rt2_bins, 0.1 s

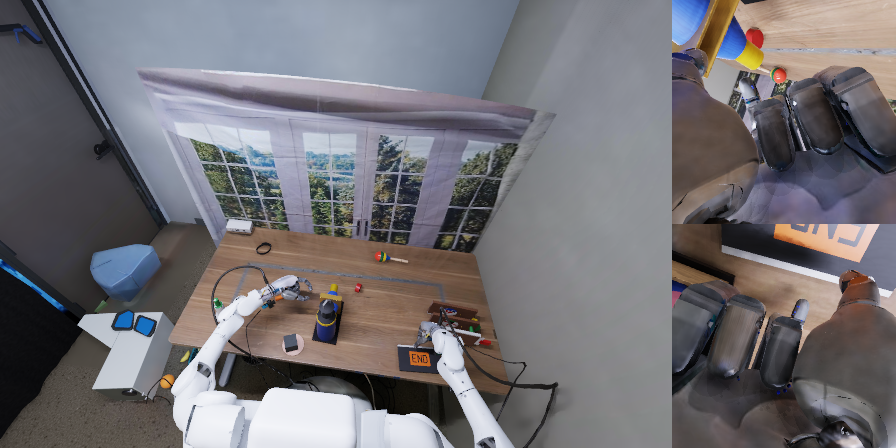R 405 -404 48, -27 15 -95, -82 47 31, 37, tips -48 -145 227, -43 -190 227, -17 -148 123, 4 -150 118, 19 -160 112. L 553 86 148, -11 -76 -64, 99 -14 -1, 34, tips -70 138 224, -69 182 224, -34 144 124, -13 145 122, 3 152 113. Camera -98 -29 1280, 69 1 -72, 5 -100 4

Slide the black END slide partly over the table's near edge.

0 127 128 127 128 128 127 150 128 128 128 128 128 128 128 128 128 128 128 128 128 128 128 128 128 128 128 128 128 156 128 128 128 128 128 128 128 128 128 128 128 128 128 128 128
